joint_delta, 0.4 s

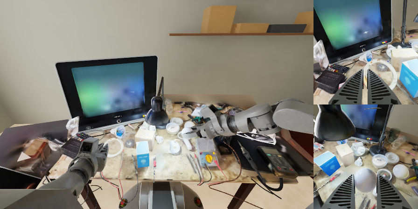R joints -77 -78 -17 -130 73 -42 1, 266 -145 177, 55 50 -67, 68 -73 2, 63. L joints 132 26 -6 -152 -22 41 22, 191 277 163, 89 6 -44, -3 -98 -19, 11. Base. Camera -240 25 642, 86 -1 -50, -1 -100 0

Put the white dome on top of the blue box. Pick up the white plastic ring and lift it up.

R484639475392526411303494 L506497505497503497505489 B500500500
